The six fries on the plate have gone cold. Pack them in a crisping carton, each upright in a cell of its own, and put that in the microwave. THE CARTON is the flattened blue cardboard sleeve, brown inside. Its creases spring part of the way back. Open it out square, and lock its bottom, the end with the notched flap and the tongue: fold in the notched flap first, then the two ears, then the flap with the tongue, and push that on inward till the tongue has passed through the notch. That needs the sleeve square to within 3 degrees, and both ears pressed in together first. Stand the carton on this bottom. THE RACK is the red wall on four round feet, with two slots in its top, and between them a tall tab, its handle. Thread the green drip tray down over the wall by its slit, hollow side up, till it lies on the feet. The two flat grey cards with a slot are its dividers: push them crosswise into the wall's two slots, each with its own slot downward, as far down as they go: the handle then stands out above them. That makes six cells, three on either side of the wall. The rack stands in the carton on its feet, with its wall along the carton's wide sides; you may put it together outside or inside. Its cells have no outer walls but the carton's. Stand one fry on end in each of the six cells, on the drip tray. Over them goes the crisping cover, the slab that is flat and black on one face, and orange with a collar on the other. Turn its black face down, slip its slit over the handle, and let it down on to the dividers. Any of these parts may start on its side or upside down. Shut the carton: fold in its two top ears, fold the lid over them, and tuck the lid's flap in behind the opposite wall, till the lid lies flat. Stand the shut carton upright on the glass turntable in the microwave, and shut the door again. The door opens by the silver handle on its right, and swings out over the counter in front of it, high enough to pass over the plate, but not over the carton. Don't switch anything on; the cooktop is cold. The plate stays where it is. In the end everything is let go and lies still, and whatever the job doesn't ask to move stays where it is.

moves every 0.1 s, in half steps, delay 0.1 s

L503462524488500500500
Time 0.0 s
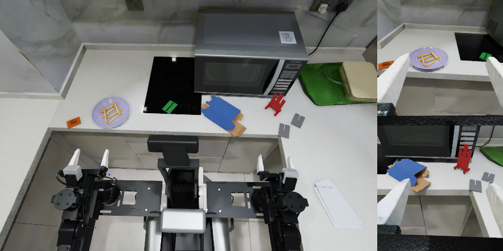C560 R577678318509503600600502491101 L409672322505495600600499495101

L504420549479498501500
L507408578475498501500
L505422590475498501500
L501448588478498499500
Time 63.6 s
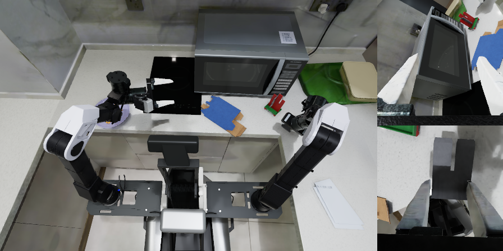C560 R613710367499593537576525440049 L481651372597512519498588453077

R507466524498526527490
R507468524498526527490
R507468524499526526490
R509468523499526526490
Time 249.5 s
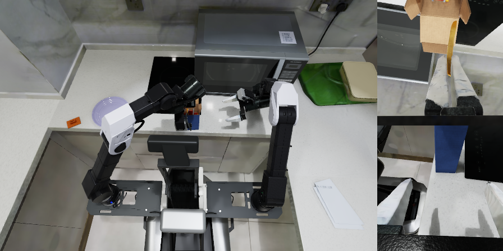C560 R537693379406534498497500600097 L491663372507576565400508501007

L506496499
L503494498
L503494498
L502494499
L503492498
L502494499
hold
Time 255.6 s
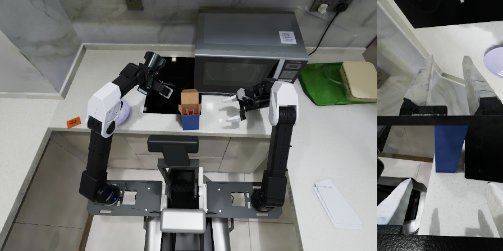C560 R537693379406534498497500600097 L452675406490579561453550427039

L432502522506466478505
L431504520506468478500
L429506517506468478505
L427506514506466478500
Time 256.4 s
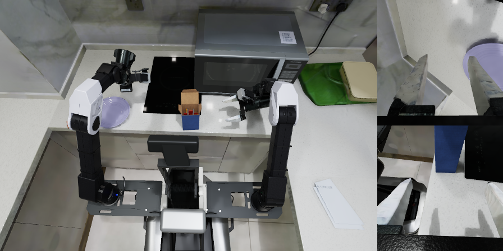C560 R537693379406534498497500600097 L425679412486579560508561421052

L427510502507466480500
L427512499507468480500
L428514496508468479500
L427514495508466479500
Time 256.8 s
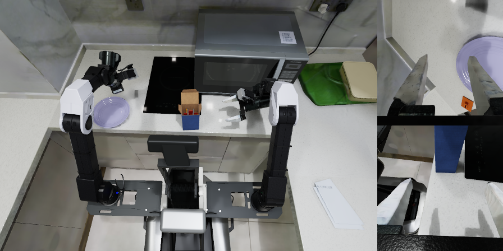C560 R537693379406534498497500600097 L411682413485579560535561429052

L429514491508466479500
L428514489508466479500
L429516486508466479500
L430518484508466479500
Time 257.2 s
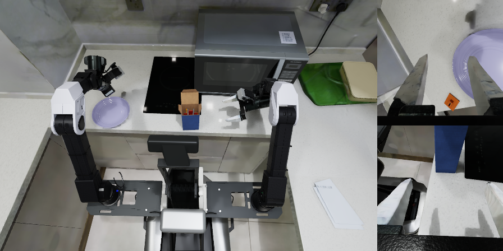C560 R537693379406534498497500600097 L400685411483578560557557441052

L433520482508468479500
L432520480509468480500
L433520477509466480500
L434520474509466480500
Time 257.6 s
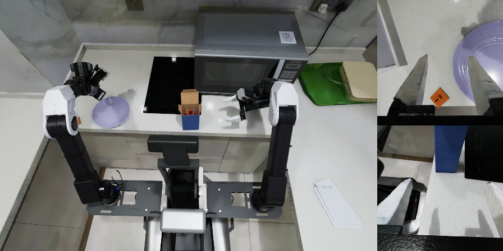C560 R537693379406534498497500600097 L385690408480577560579549463052

L435520473511468479500
L436522471511468479500
L437524468511466479500
L438526467511466479500
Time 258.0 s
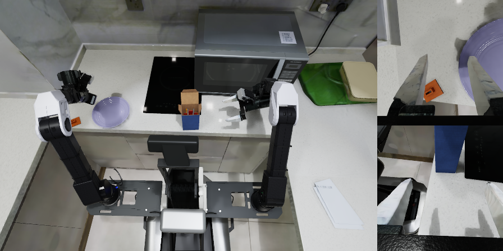C560 R537693379406534498497500600097 L374694403478576561590539483052

L441526463512468481500
L442528462512468481500
L445532458511468479500
L445532458511468479500
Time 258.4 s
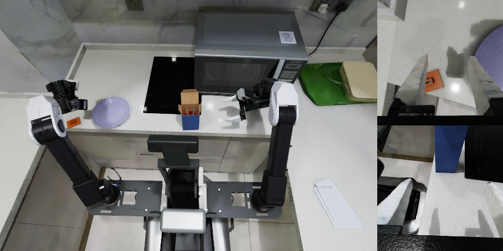C560 R537693379406534498497500600097 L361699396475574562596524511052

L450534460510468482500
L458534465510474485500
L471532471506480487500
L474526476506484490500
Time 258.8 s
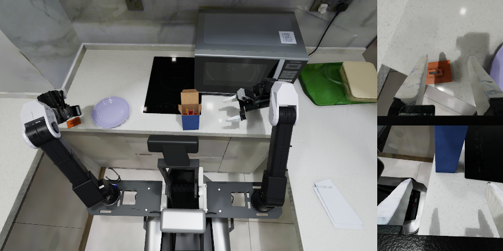C560 R537693379406534498497500600097 L352705389471572563594511531052

L480520482505488492500
L484518484505488492500
L488516488503490493500
L489514490502492496500
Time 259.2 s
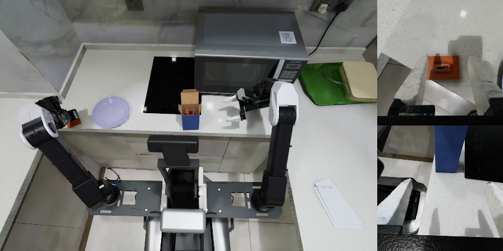C560 R537693379406534498497500600097 L349708385470572563592505539052

L490512492502494496500
L490512492502494496500
L490512492502492496500
L493510492502494496500
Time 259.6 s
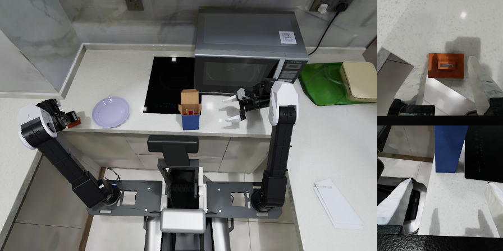C560 R537693379406534498497500600097 L347710384469571563591502542052

L495506496
hold
hold
hold
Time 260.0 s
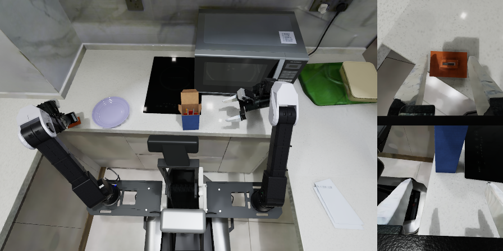C560 R537693379406534498497500600097 L347711383468571563590501544052

L499518505
L499532510
L501538506
L501532506
L502522508
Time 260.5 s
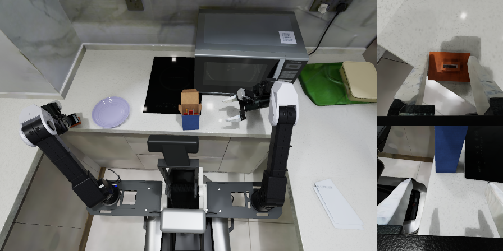C560 R537693379406534498497500600097 L346716384468571563589500545052

L503520505
L503518505
L502514503
L502514503
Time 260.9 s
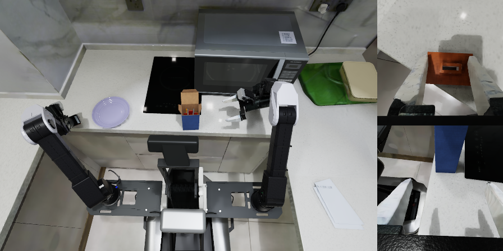C560 R537693379406534498497500600097 L346719385469571563589500545052

L502514503
L503516501
L503510501499500498466
L503504501500500500466
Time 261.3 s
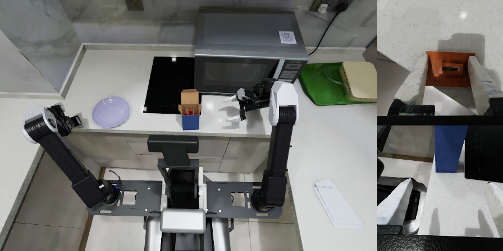C560 R537693379406534498497500600097 L346722385469571563589500545052

L501502502500500500480
L503502501500500500491
L503502501498500501491
L503502501497500499491
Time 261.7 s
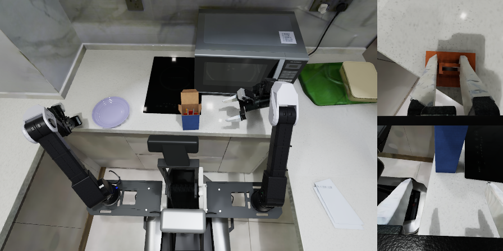C560 R537693379406534498497500600097 L346722385468571563589500545029

hold
hold
hold
hold
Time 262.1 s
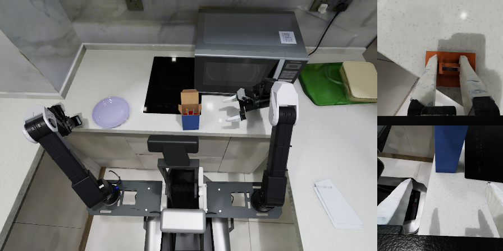C560 R537693379406534498497500600097 L346722385468571563589500545029

L500492500
L500482500
L515454498501502502490
L528428497
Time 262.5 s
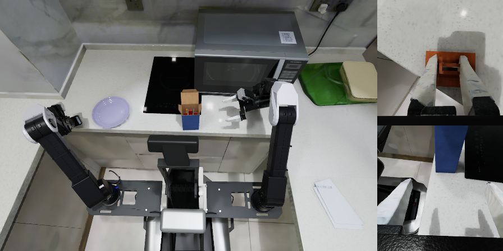C560 R537693379406534498497500600097 L347722384470573561589500545029

L560414499505506501490
L586420495505508501490
L588442492503508501490
L577454492502508503490
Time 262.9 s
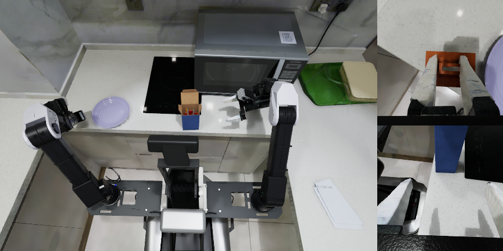C560 R537693379406534498497500600097 L359708383471572563591499542029

L568460492502508503490
L545472497
L545472497
L556468492502504499490
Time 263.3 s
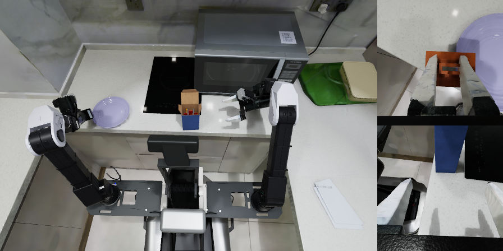C560 R537693379406534498497500600097 L371702382473572564592500539029

L570462493503508501490
L543468498504504502490
L547474497503506501490
L557472494503506501490
